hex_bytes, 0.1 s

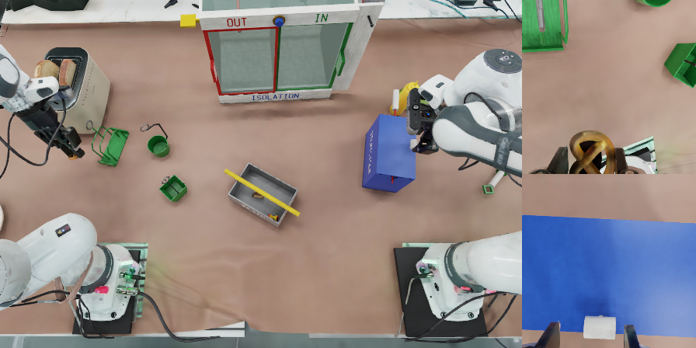R 448 834 394, 0 100 0, 15 0 99, 50. L -549 819 355, 23 89 -39, 94 -31 -16, 36. Camera 1037, -1 94 33, 100 1 0

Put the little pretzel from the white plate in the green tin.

8038027C080080080066882B86681981E7C181BFF0
